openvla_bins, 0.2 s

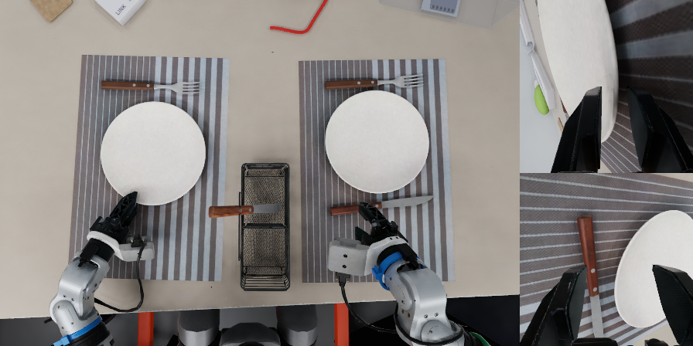R 175 80 620, -20 -45 87, -3 -89 -46, 49. L -242 51 690, 33 -75 58, -18 55 82, 18. Camera 713, 1 -7 -100

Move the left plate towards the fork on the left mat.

128 128 128 128 128 128 154 123 139 118 131 130 128 85
